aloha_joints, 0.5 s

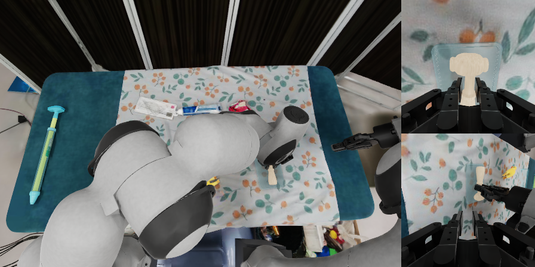R joints -17 22 -28 -114 35 91 67, 400 -475 161, -8 71 -70, -7 70 71, 16. L joints -37 39 -16 -105 -2 139 -102, 356 -276 31, -19 -8 -98, 13 -99 5, 20. Camera 141 -4 869, 37 1 -93, 5 -100 1
[-0.654, 0.674, -0.286, -1.825, -0.031, 2.419, -1.780, 0.23, -0.298, 0.390, -0.494, -1.987, 0.611, 1.596, 1.164, 0.18]

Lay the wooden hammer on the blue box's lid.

[-0.654, 0.671, -0.286, -1.828, -0.031, 2.418, -1.780, 0.48, -0.298, 0.391, -0.494, -1.986, 0.611, 1.596, 1.164, 0.18]
